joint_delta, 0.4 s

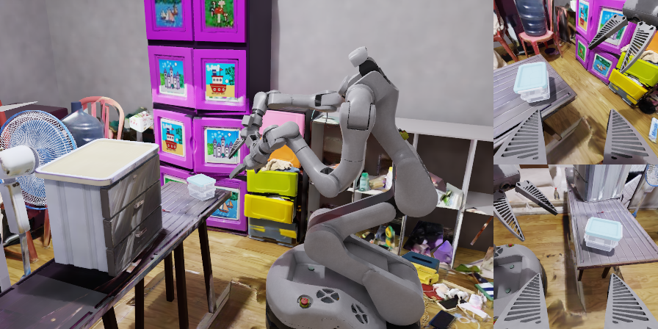R joints -23 -64 -25 -86 20 -17 77, 532 -262 138, 18 64 -74, 97 -26 0, 119. L joints 48 -4 34 -128 70 79 -77, 476 -81 133, 49 -51 -71, -72 -70 0, 119. Base. Camera 36 1739 862, 21 -91 -34, -97 -23 0

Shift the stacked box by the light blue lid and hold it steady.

B515487515
